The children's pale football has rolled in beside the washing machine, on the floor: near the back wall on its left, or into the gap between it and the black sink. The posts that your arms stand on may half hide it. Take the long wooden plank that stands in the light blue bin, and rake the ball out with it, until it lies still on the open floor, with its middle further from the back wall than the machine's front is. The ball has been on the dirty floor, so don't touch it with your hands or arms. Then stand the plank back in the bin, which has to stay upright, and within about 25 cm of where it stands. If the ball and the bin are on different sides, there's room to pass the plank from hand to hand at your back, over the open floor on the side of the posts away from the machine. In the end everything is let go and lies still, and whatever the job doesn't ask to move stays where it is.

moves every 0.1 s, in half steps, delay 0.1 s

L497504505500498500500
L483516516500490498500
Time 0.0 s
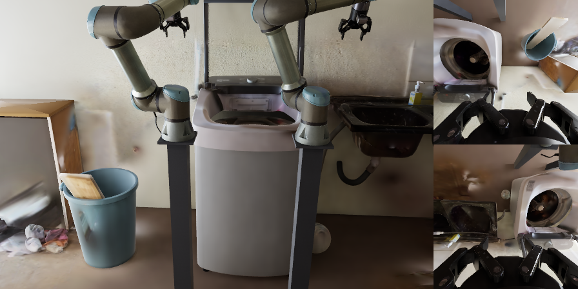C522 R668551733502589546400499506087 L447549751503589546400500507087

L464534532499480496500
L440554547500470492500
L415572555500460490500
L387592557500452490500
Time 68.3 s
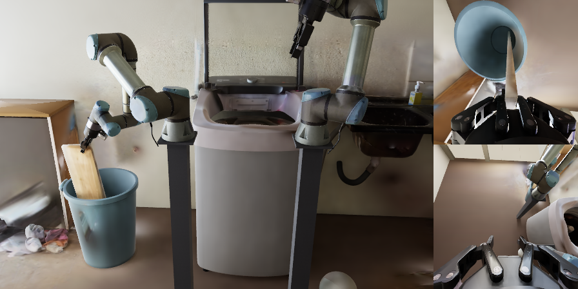C522 R560545552467594503507499600066 L314699729452585519486513402021

L516500470505498503490
L510500478
L510502479
L510506479502500502490
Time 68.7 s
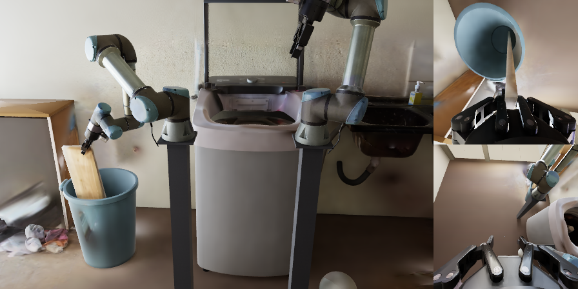C522 R560545552467594503507499600066 L316698724450584520487516402021

L514508470504500501490
L515508472505500503490
L514506470505500503490
L516508470
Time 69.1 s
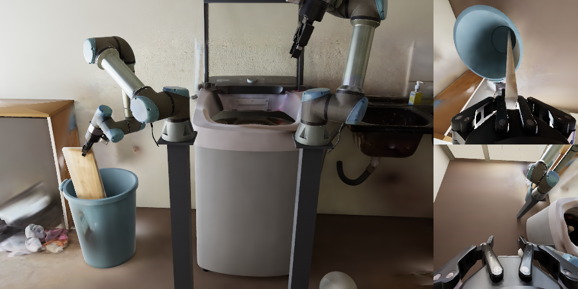C522 R560545552467594503507499600066 L318700720449583522487518403021

L514506470504500501490
L512506481
L510504479504500501490
L512506477505500503490
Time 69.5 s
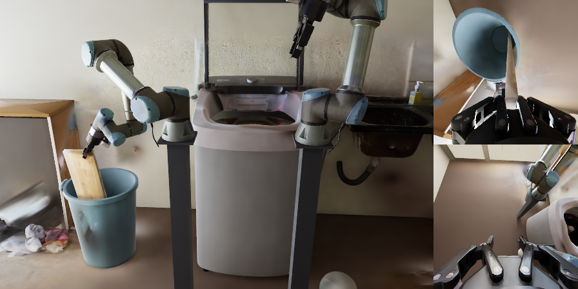C522 R560545552467594503507499600066 L321701715448582524487520403021

L514508470
L515510472504500501490
L515508472504500501490
L515508472
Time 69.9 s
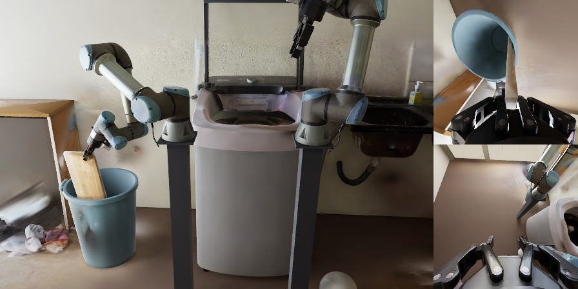C522 R560545552467594503507499600066 L323702710447581526486523404021

L516510470504498501490
L512510477
L507506486502500502540
L503502495498500500540
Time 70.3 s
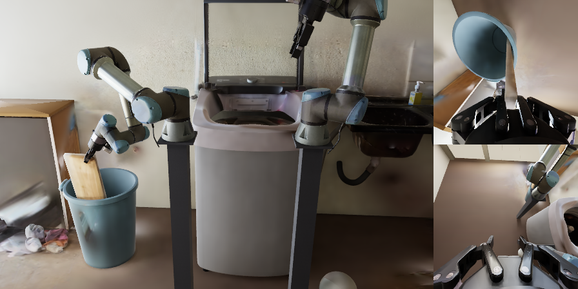C522 R560545552467594503507499600066 L325703706446579528487525404021

L502502498498500500540
L504504499498500498534
L502502502500502500522
L502502500500500500510
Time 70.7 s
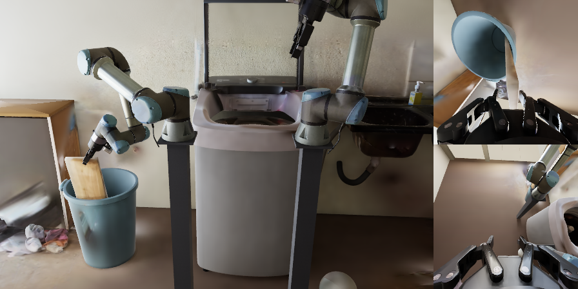C522 R560545552467594503507499600066 L325703706446579528487525404060

hold
hold
hold
hold
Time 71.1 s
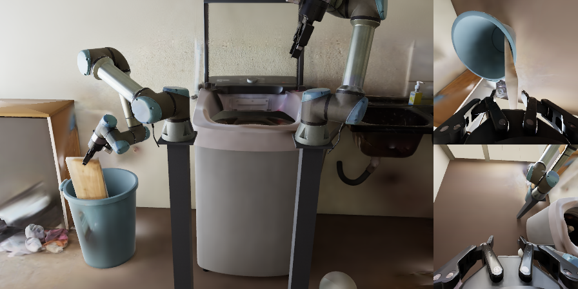C522 R560545552467594503507499600066 L325703706445579528487525404065

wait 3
L500466492500500500522
L499432484500500500522
L495392475500500500521
L494380471500500500509
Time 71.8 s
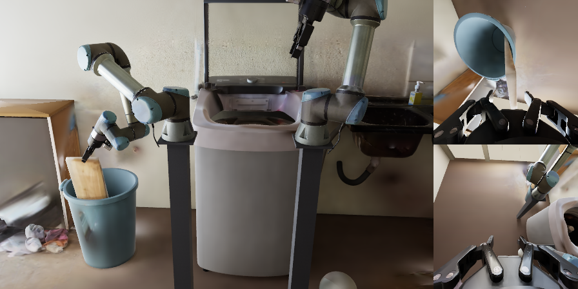C522 R560545552467594503507499600066 L326696704446579528487524404083

L493370467
L493372469
L494418481
L498464492
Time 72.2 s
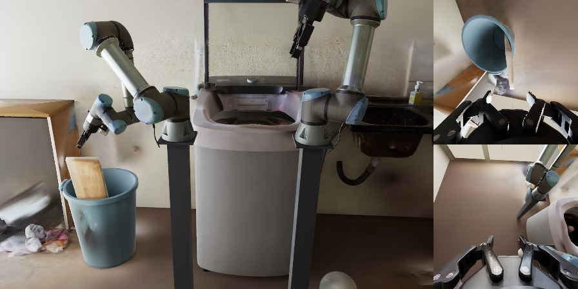C522 R560545552467594503507499600066 L325674699446579528487524404087

hold
hold
hold
hold
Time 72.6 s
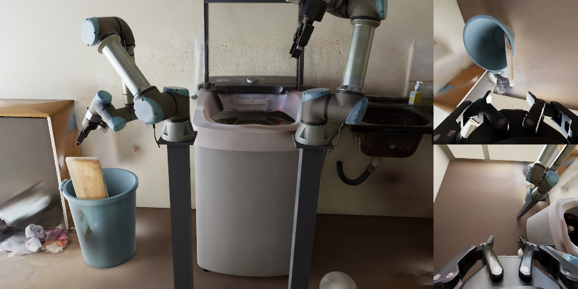C522 R560545552467594503507499600066 L324672698446579528487524404087

hold
hold
hold
hold
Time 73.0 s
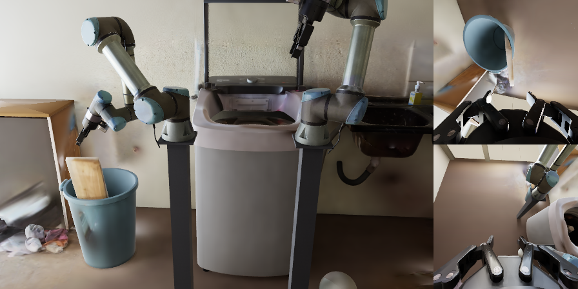C522 R560545552467594503507499600066 L324672698446579528487524404087

hold
hold
hold
hold
